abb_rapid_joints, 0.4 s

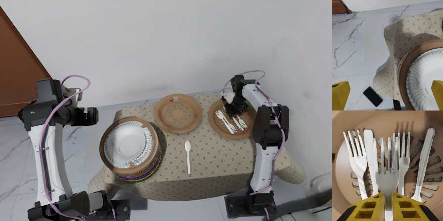R joints 0 127 103 -64 0 -23, 434 -309 47, 3 0 -100, 40 -92 1, 9. L joints 14 77 99 -82 5 11, 278 362 317, 50 2 -87, 2 -100 -1, 94. Camera -118 43 943, 55 0 -83, -3 -100 -1
T_ROB_R: MoveAbsJ [0.3,127.5,103.4,-64.5,0.2,-23.1], vmax, fine, tool0;
T_ROB_R: g_MoveTo 9.1;
T_ROB_L: MoveAbsJ [13.6,77.0,98.5,-82.2,5.5,10.9], vmax, fine, tool0;
T_ROB_L: g_MoveTo 94.4;

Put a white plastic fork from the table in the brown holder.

T_ROB_R: MoveAbsJ [0.2,129.6,101.1,-62.1,0.2,-23.5], vmax, fine, tool0;
T_ROB_R: g_MoveTo 0.0;
